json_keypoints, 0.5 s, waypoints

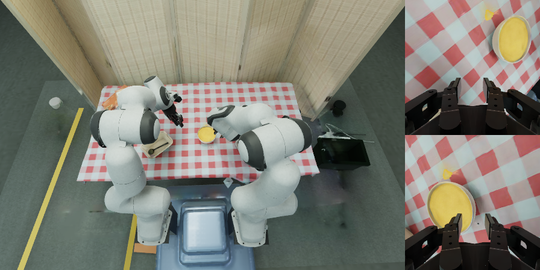R 436 -98 101, 14 35 -93, -36 -86 -38, 34. L 492 142 122, -24 -36 -90, -50 -75 43, 34. Camera -196 -18 1246, 48 1 -88, 1 -100 -1
{"right": {"points": [418.6, -139.2, 212.3, 445.4, -74.3, 111.2, 426.0, -120.8, 90.9]}, "left": {"points": [520.5, 185.1, 230.1, 478.8, 121.6, 133.4, 505.8, 161.9, 110.2]}}

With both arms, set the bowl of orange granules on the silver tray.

{"right": {"points": [418.6, -139.2, 212.2, 445.3, -74.4, 111.1, 426.0, -120.9, 90.8]}, "left": {"points": [510.0, 89.1, 221.4, 483.1, 24.3, 120.3, 502.1, 70.5, 100.1]}}
